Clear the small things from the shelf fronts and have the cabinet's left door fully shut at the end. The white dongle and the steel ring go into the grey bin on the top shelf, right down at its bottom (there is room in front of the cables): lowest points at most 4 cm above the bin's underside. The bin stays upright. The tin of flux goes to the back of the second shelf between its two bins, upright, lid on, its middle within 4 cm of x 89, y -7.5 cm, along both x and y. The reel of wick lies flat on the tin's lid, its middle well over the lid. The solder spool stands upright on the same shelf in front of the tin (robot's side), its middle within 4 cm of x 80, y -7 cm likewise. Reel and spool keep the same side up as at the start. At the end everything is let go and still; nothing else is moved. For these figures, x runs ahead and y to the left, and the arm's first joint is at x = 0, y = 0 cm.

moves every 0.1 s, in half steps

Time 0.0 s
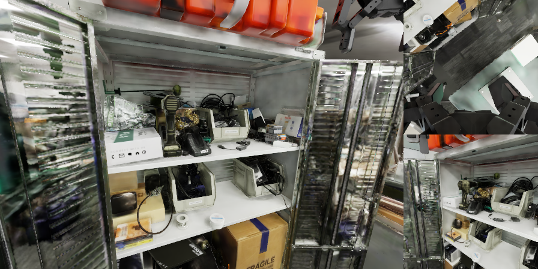C511 R581477335500600502597500476085

R495516507505498502500
R489532514508496503500
R475564527516490506500
R466586536521488507500
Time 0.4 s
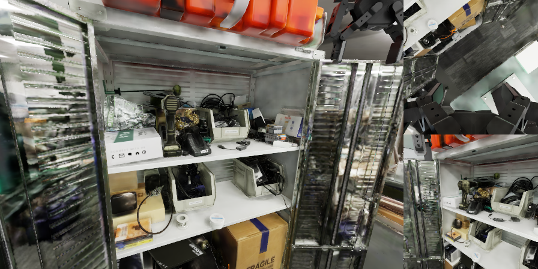C511 R578484339498600510598504480085

R456610543528482511500
R454618547529482510500
R453624549528480508500
R451624550528482507500
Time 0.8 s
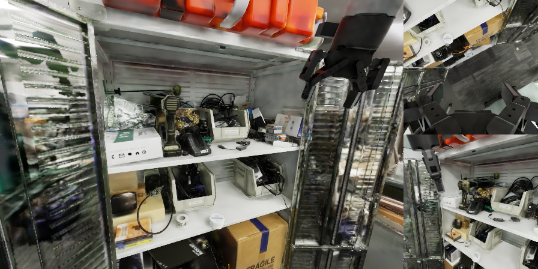C511 R570505349490596528599513493085

R451626550527484505500
R450626548526486503500
R453628549524490499500
R451628550521494499500
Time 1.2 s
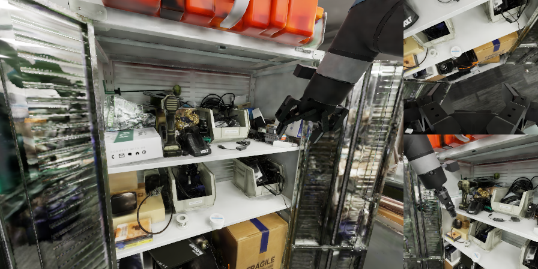C511 R561527359485589543599515503085

R451630550518496496500
R450630548516496497500
R450632548513496496500
R451632550512496497500
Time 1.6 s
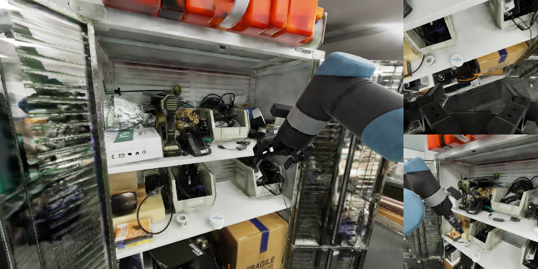C511 R552550369486584552599512507085

R449630551507496497500
R449630551506496495500
R448630549505496496500
R450632548506494495500
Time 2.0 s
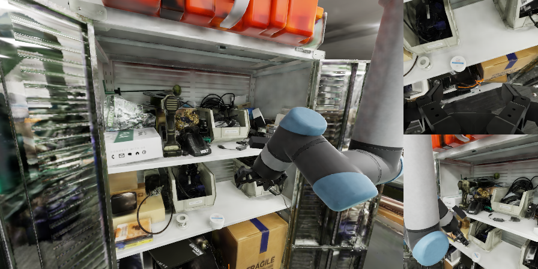C511 R543570378487582555599510510085

R451630550509494496500
R450628553511494495500
R450624553519490498500
R450622553523486498500
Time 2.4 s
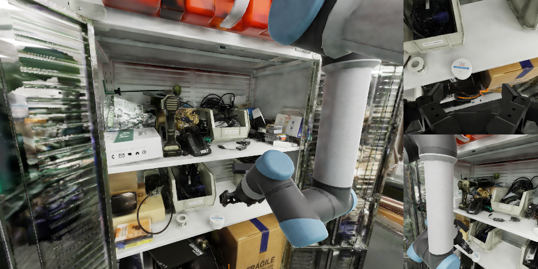C511 R534593388486578561599507515085

R455614548530482499500
R458606547531480500500
R467584538529480501500
R471570532525482501500
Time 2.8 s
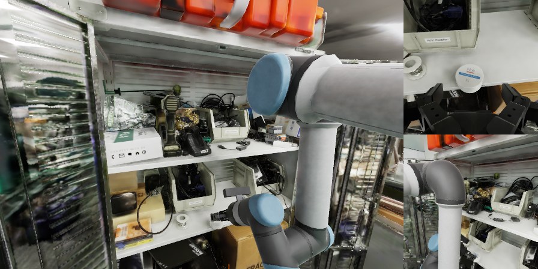C511 R526612397477564573596503527085

R483546519517488498500
R488534512513492498500
R497516504504496500500
R500508500
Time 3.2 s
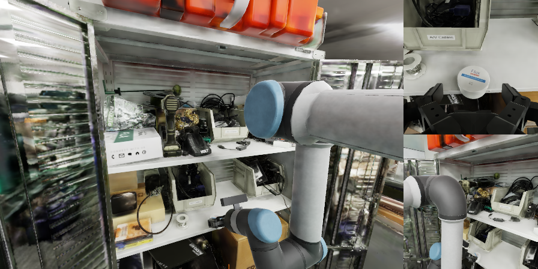C511 R523618401472557577594500533085

R503504496
hold
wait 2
R498516514
R492528530
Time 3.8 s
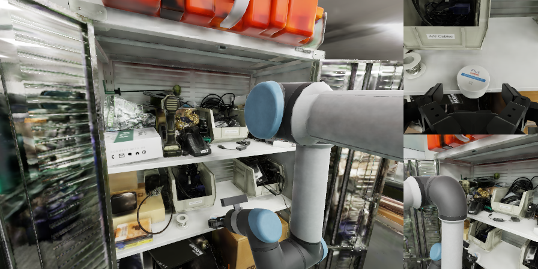C511 R523619401472557577594501534085

R486546549
R484554554
R488548544
R492536530
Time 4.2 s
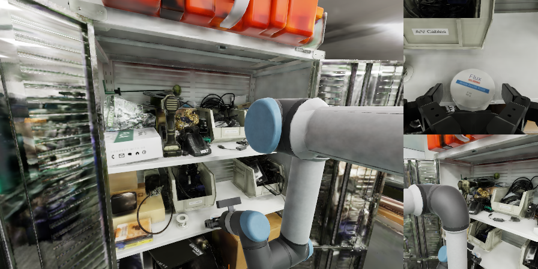C511 R520628411472557577594501534085

R497518512
R498510505
R502504499499500498460
R500502500499500498460
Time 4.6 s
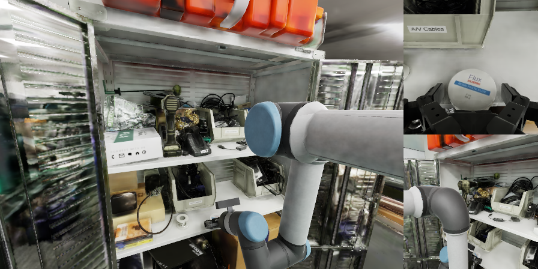C511 R520629412472557577594500534076

R500502500499500498460
R500500500500500500460
R500500500500500500460
R499500498500500500460
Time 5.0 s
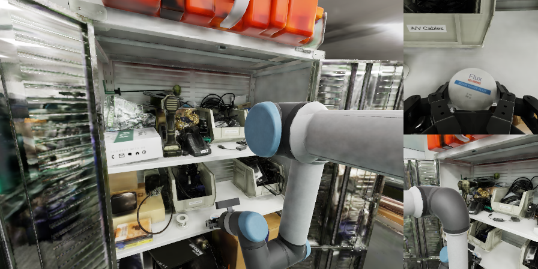C511 R520629412473558577594500534060

R500500500500500500460
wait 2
R512492512
R524486526
R549476552500498496490
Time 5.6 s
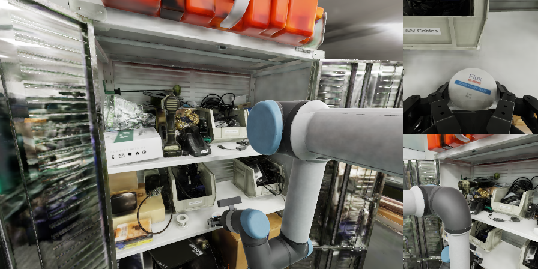C511 R523628414473558577594500534060

R564472569499494494490
R572474590498488487490
R567480599499486485490
R548484610502486490490
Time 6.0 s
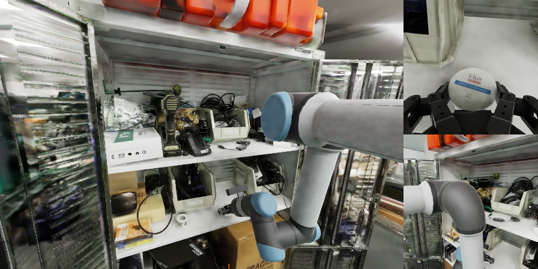C511 R535625430472561574591493540060

R533484615504488498490
R512486616503496507490
R504492609503504510490
R495500614501514511490
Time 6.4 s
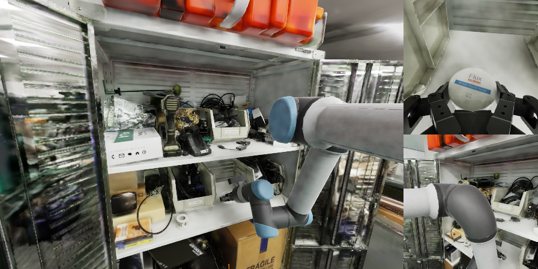C511 R537623450469558575591496541060

R492508617498518510490
R493520601499514507490
R493532579500508504490
R497534546
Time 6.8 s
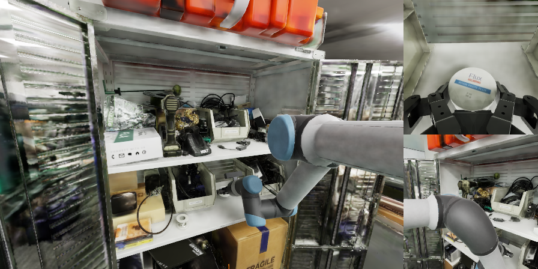C511 R535626466472557577594500535060

R500530527
R502518508
R502508504
hold
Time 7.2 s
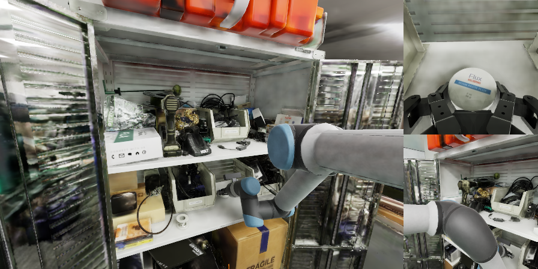C511 R535629470472557577594500534060

hold
R503502501498502501517
R502502499498502501517
R502502499500500500517
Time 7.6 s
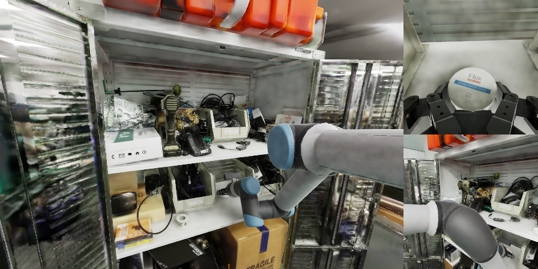C511 R535629470472558577594500534065

R502502499500500500512
hold
hold
hold
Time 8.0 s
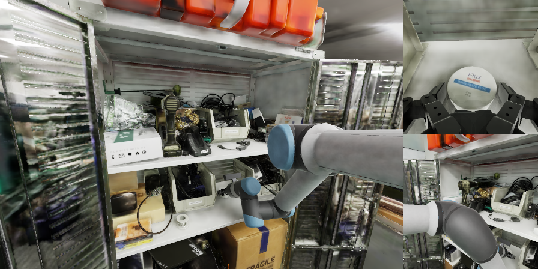C511 R535630470472558577594500534077

hold
R506488488
R510478475
R519464460501496497460
R523456456501492497460
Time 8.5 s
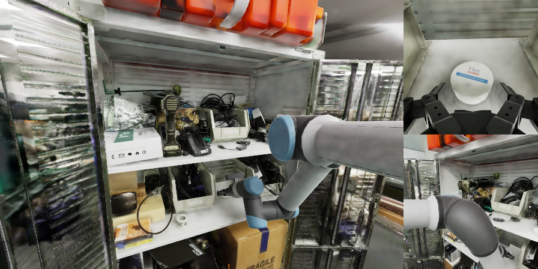C511 R538627464472558576594500535067

R543438442504490494460
R557426435506490495469
R574412431516490492485
R580410435521492492494
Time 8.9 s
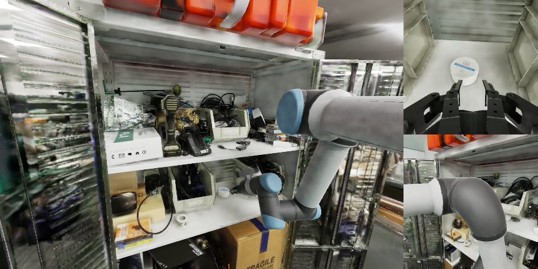C511 R548614451469555577591494540029

R581412441526494494500
R574416447524498495500
R566424453514494491500
R560430458504492485500
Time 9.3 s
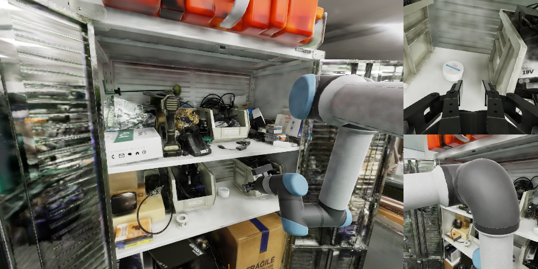C511 R562601441469548582589485542029

R562428459486484476500
R563422456475478470500
R571412453466480470500
R571408453465484473500
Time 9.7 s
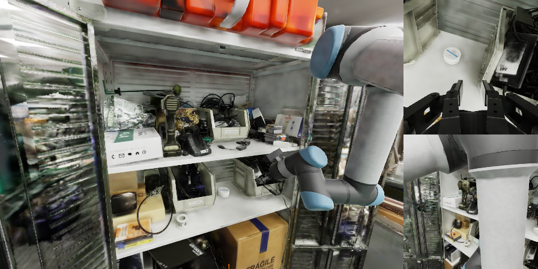C511 R573587432470566569580478556029

R575402453467494478500
R576396455468496480500
R571394464472498483500
R568394470471496481500
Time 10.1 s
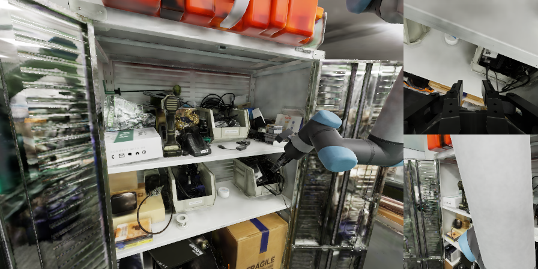C511 R585572425477581555576480562029

R557398486475494481500
R553402495480492481500
R545402516487482477500
R545396529489472477500
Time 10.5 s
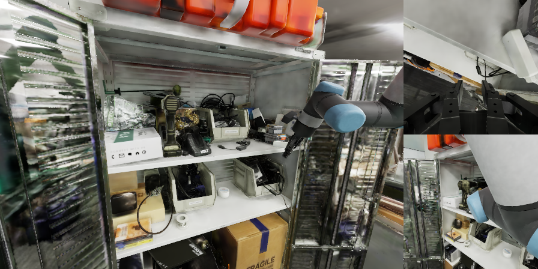C511 R596552424485590540568480571029

R542400546491466473500
R539408550491466473500
R532428549493470477500
R527442542493474481500
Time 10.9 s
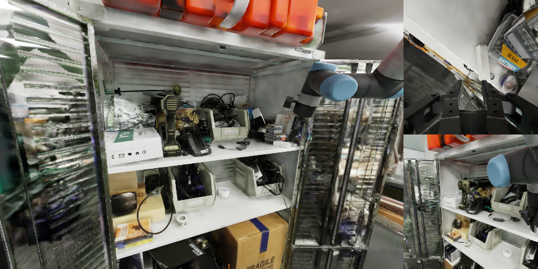C511 R603537432492594532548475584029

R517462530497482488500
R513474523497486490500
R505488511498494496500
R503492505
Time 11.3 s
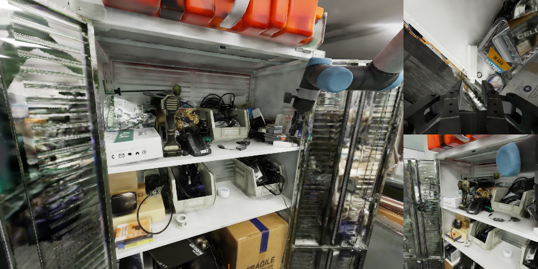C511 R605533436495595530541475588029

hold
hold
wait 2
R497516508
R495534513
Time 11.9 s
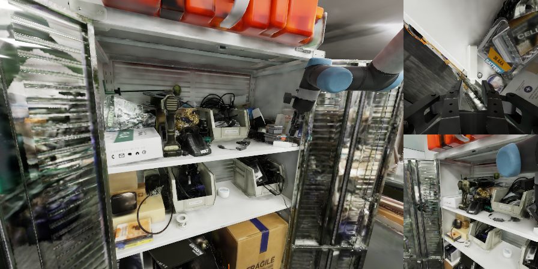C511 R605535436495595530541475588029

R492558520
R493568521
R493560519
R495542513
